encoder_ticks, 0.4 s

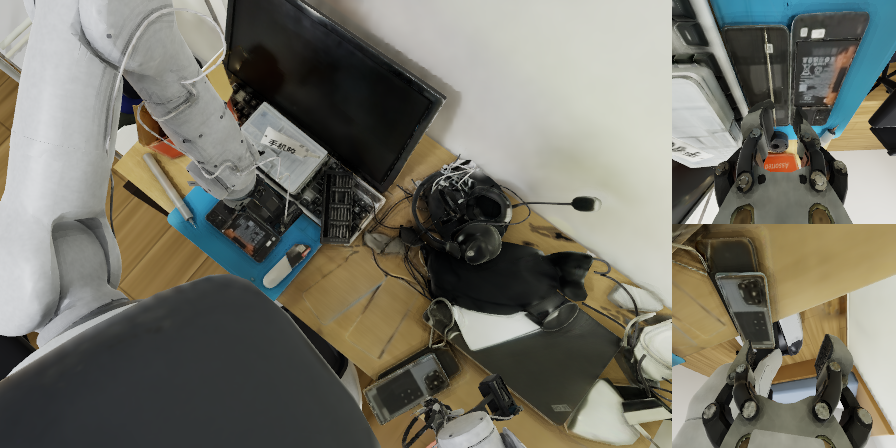R joints 51 -54 -85 -133 82 30 -1, 229 -268 92, 0 0 -100, -23 -97 0, 88. L joints 144 60 -93 -124 17 3 -16, 231 302 46, -2 0 -100, -99 -16 2, 24. Camera 203 -11 1010, 14 16 -98, 75 -66 0
2627,1430,1084,530,2979,2386,2034,88,3688,2734,988,640,2236,2084,1864,24

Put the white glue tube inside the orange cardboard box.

2627,1430,1084,530,2979,2386,2034,88,3512,2665,1057,649,2252,1945,1924,48
